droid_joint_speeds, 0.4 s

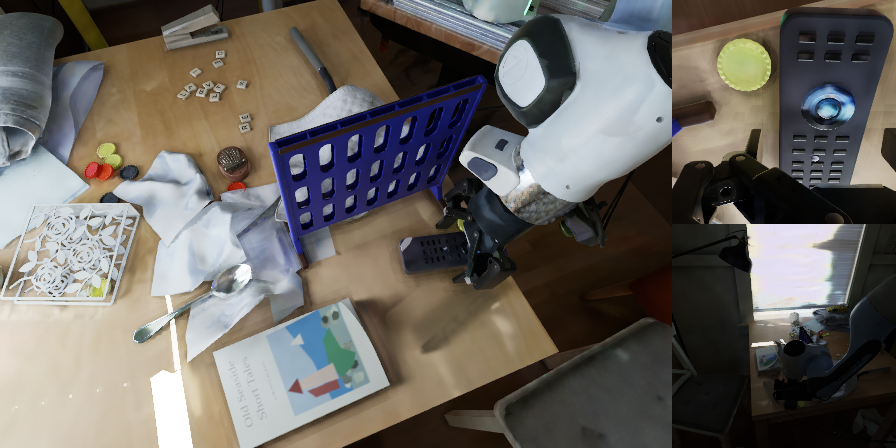R joints 19 39 1 -108 -32 149 95, 618 199 15, 19 -20 -96, 73 68 0, 88. Camera 899 184 535, -38 -27 -88, -57 82 0

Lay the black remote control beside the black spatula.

[0.00, -0.03, 0.00, -0.02, 0.00, -0.01, 0.00, 0.62]
